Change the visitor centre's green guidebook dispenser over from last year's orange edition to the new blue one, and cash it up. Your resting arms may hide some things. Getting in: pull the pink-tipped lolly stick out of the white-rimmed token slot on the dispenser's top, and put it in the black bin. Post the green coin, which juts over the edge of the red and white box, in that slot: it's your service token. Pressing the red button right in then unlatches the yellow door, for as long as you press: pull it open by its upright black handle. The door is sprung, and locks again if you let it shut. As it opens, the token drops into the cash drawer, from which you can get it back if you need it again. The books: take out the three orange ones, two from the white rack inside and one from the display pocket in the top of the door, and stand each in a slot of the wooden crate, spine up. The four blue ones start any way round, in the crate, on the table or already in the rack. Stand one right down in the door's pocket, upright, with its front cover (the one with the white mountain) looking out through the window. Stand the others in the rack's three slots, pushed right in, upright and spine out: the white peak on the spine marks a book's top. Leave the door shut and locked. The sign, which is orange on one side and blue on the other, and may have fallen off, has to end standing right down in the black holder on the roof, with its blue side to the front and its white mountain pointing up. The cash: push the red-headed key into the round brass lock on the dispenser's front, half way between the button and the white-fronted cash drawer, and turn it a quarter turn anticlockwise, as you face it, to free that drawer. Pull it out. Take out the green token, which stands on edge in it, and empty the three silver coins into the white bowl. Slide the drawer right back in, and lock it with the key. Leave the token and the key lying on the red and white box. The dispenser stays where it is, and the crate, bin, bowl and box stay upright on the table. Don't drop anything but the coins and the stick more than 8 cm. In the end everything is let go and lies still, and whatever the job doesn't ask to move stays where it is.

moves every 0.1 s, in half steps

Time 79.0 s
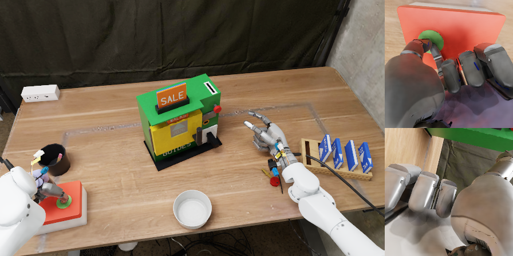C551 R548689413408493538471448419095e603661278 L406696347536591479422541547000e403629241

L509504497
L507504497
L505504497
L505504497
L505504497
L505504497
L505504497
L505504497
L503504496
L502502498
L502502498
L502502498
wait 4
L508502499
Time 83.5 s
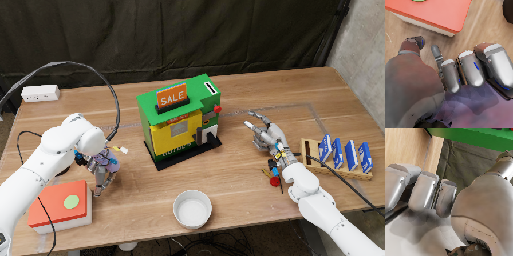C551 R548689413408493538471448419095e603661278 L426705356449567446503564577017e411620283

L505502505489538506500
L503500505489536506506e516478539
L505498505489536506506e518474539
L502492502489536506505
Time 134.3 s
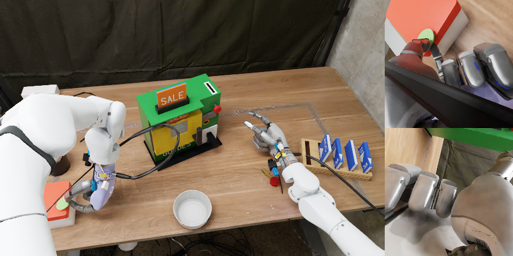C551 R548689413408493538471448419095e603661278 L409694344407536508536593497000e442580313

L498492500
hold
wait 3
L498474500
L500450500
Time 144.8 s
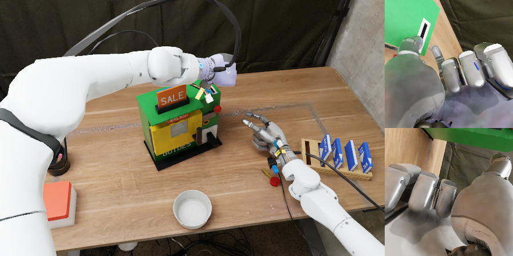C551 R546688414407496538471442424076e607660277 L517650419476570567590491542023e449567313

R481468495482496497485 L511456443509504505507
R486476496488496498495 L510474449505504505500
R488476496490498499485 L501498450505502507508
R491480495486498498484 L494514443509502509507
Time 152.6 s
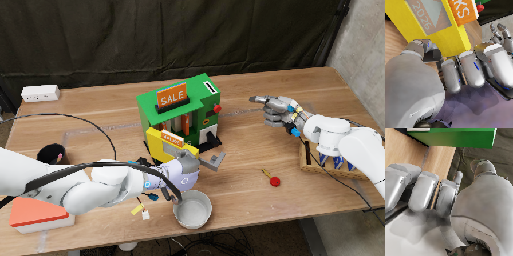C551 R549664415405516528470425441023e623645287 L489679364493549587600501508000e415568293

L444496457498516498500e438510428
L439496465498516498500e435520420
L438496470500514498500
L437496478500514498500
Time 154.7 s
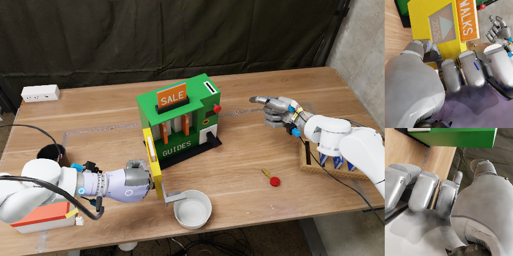C551 R549664415405516528470424442023e623645287 L463677357511548587599500487000e399576268

L478512497e488534472
L478512497496500499500
L478512497
L476512496498502502500
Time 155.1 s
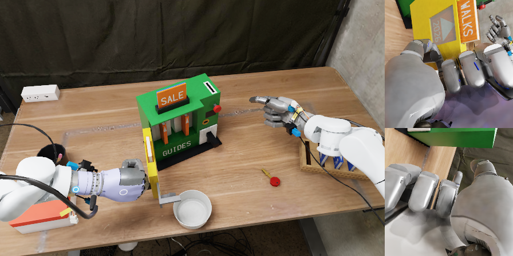C551 R549664415405516528470424442023e623645287 L461677358513548587599499485000e398580265

L482512495
L486512496
L491512495
L491512495e497510491
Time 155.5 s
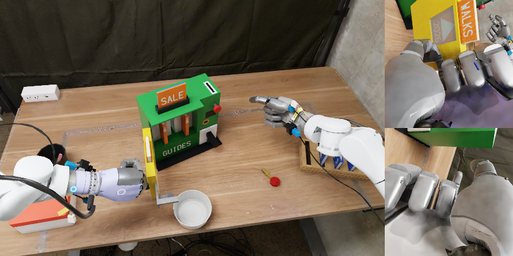C551 R549664415405516528470424442023e623645287 L460677358514548587599500485000e398580265

L491512495e497510491
L491512495
L491512495
L489514494
L489514494
L491512495
L491512495
L489514494
L489514494
R488498496507496497500 L491512495
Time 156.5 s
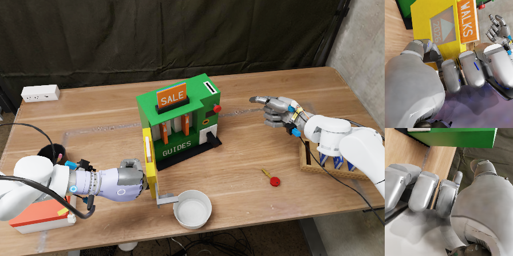C551 R549664415405516528470425441023e623645287 L460677358514548587599500484000e397581264

R477496492513492494500 L491512495
R458492484520486489500 L489512494
R447492476524480485500 L489512494
R442490471528478486500 L491514495
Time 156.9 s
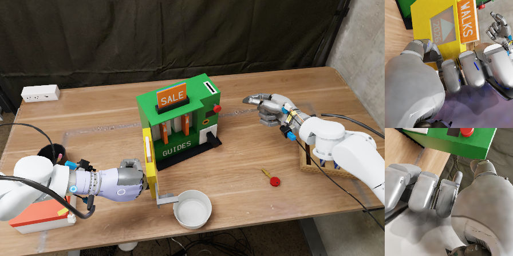C551 R542662412404521521471438427023e624644286 L460677358514548587599500485000e397581264

R442494469530478486500 L491514495
R443496465528478486500 L489512494
R447496464528476488500 L489512494
R451494462528476488500 L491514495
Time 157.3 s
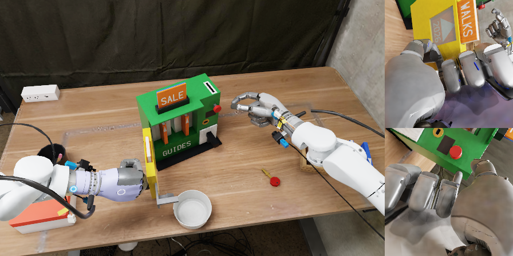C551 R532660406404527511478458412023e625644285 L460677358514548587599500485000e397581264

R455498463528478486500 L491514495
R455498463528478486500 L489512494
R457498463528476488500 L489512494
R459498464530476488500 L489514494
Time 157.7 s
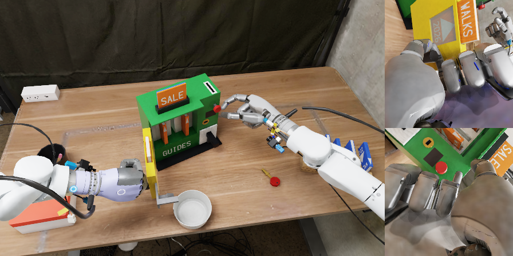C551 R523659399406535502490480403023e625644286 L460677358514548587599500485000e397581264

R463498464530476488500 L491514495
R463496464528474488500 L491512495
R463496466528476488500 L489512494
R462494470528476488500 L489514494
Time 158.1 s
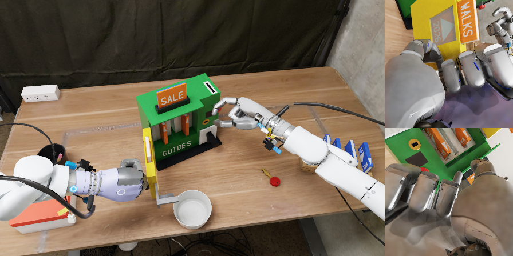C551 R516659391410544494507501400023e623643289 L460677358514548587599500485000e397581264

R460494470528474490500 L491514495
R459492474528474490500 L491512495
R459490478528476488500 L489512494
R459488480528474488500 L489514494
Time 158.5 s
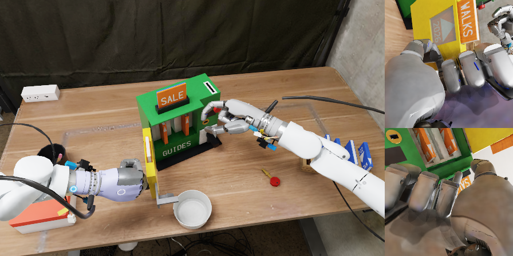C551 R509658386416553488526518405023e620643295 L460677358514548587599500485000e397581264

R457486479528474488500 L491514495
R458488484528474488500 L491512495
R458486482528474486500 L489512494
R460484486528474486500 L489514494
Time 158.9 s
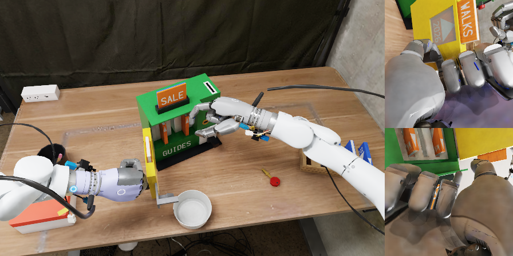C551 R501657382425564485545533417023e614640304 L460677358514548587599500485000e397581264

R458482486528474486500 L491514495
R457484488526474486500 L491512495
R459484488526474486500 L489512494
R459482490527474484500 L489514494
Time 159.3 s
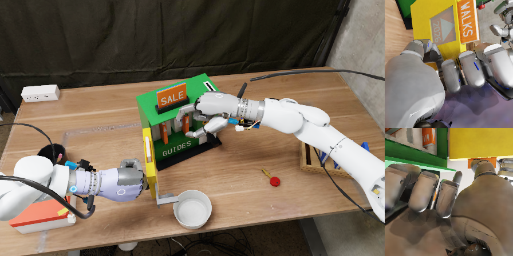C551 R493655379435575485562541433023e607636313 L460677358514548587599500485000e397581264

R459482492527474484500 L491514495
R459480492527474484500 L491512495
R459482492527474482500 L489512494
R461482492527474482500 L489514494
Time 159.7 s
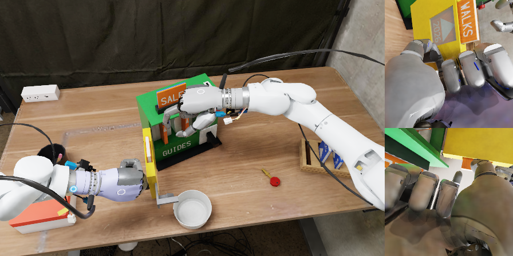C551 R486653377448585489578542454023e597628323 L460677358514548587599500485000e397581264

R461480492527474482500 L491514495
R463482492527476480500 L491512495
R463482492527476480500 L489512494
R465482491525476480500 L489514494
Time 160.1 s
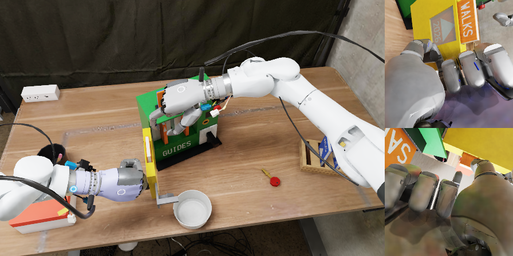C551 R479651375462592498590537475023e587618330 L460677358514548587599500485000e397581264

R469484491525478480500 L491514495
R481488495516484486500 L491512495
R483490493514486488500 L489512494
R484496496516486486500 L489514494
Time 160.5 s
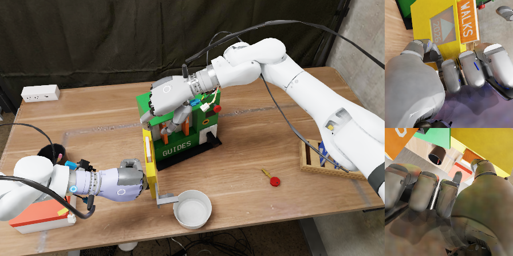C551 R475650374472596506595529489023e579609334 L460677358514548587599500485000e397581264

R481492491516486488500 L491512495
R487492494509490493500 L491512495
R489496494509490491500e483458508 L489514494
R487500494514488486500e476450509 L489514494
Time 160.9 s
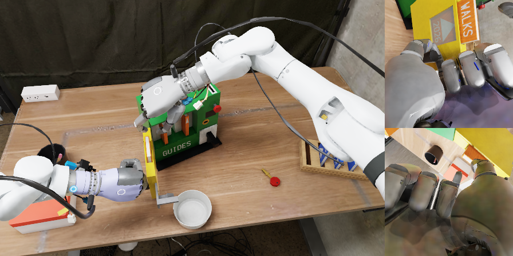C551 R473649373476597510597525497023e574604335 L460677358514548587599500485000e397581264

R487500494519486483500 L489512494
R489500494512490488500 L491512495
R495498495505494495500 L491514495
L489514494
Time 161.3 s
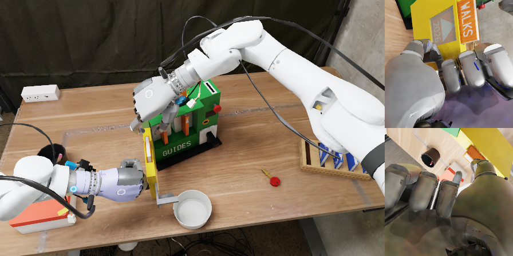C551 R471649373483597517599516505023e570597336 L460677358514548587599500485000e397581264

L489512494
R497498495 L491512495
R497498495 L491512495
L489514494
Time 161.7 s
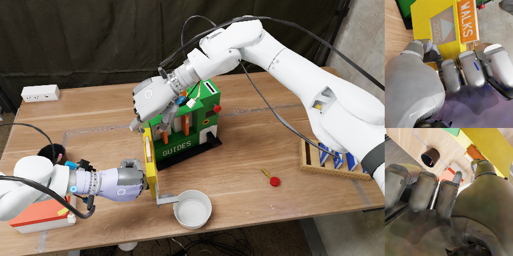C551 R471649372483597517599516505023e568597336 L460677358514548587599500485000e397581264

L489514494
L489512494
L491512495
L491514495
L489514494
L489512494
L491512495
R494508499509492491500 L491512495
R486514498519486483500 L489514494
R484512496512488488500 L489514494
R493512503505496497500 L491512495
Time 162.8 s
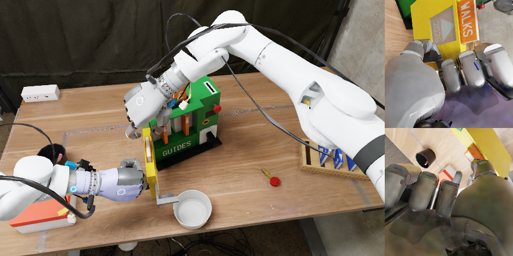C551 R468651371489596524599508514023e562593335 L460677358514548587599500485000e397581264

R502518510e500486500 L491512495
R499518506e502486500 L489514494
R507520509 L489514494
R505520509 L491512495
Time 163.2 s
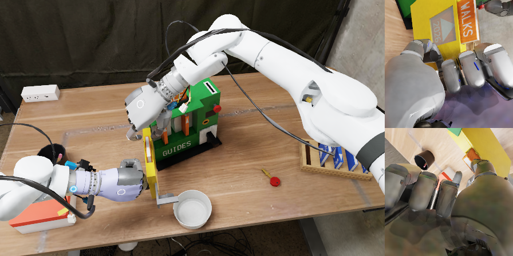C551 R468655372489596524599508514023e562591335 L460677358514548587599500484000e397581264

R501514508502500498500 L491512495
R499508504 L489514494
L489514494
L491512495
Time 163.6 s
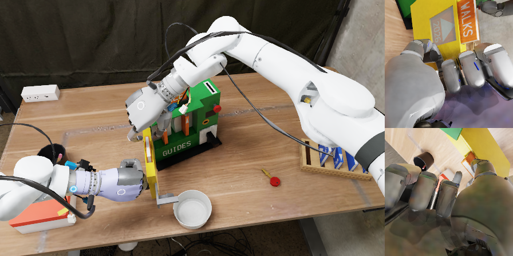C551 R468656373490596525599507514023e561592335 L460677358514548587599500484000e397581264

L491512495
L489514494
L489514494
L491512495
L491512495
L489512494
L489514494
L489514494
L491512495
L491512495
R500512500 L489514494
R498524500 L489514494
R500532500498498500500 L491512495
R498532498e488502496 L491512495
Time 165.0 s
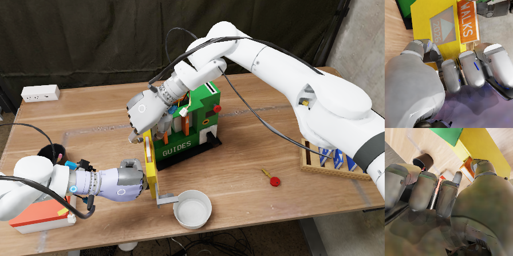C551 R468660373489596525599508514023e561593335 L460677358514548587599500484000e397581264

R499520496498500500476 L489514494
R502508500500500500476 L489514494
R502502500500500500494 L489512494
R502502500500500500494 L491512495
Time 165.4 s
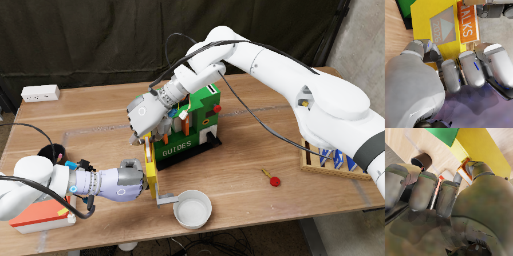C551 R468662373489596524599508515009e560593335 L460677358514548587599500484000e397581264

R502500500500500498494 L491514495
R502478500 L489514494
R502458500 L489512494
R500428502 L489512494
